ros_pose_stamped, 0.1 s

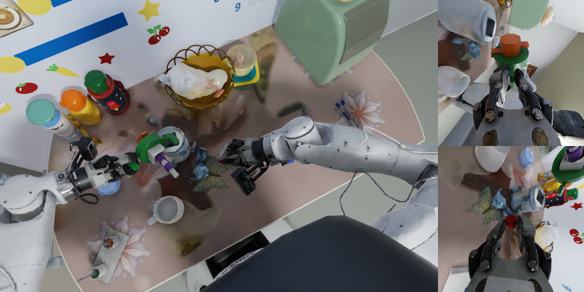R 346 -122 142, 37 72 -58, 78 10 62, 24. L 455 92 233, -8 -95 -30, 29 -32 90, 8. Camera 213 -20 914, 22 -14 -97, -54 -84 0
right_pose: {position: {x: 0.3460, y: -0.1215, z: 0.1418}, orientation: {x: -0.497, y: -0.738, z: -0.453, w: 0.052}}
right_gripper: {position: 0.0239}
left_pose: {position: {x: 0.4551, y: 0.0920, z: 0.2329}, orientation: {x: 0.802, y: 0.095, z: -0.121, w: 0.577}}
left_gripper: {position: 0.0085}

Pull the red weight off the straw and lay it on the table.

right_pose: {position: {x: 0.3577, y: -0.1359, z: 0.1343}, orientation: {x: -0.539, y: -0.745, z: -0.390, w: 0.040}}
right_gripper: {position: 0.0000}
left_pose: {position: {x: 0.4552, y: 0.0919, z: 0.2329}, orientation: {x: 0.802, y: 0.095, z: -0.121, w: 0.577}}
left_gripper: {position: 0.0000}
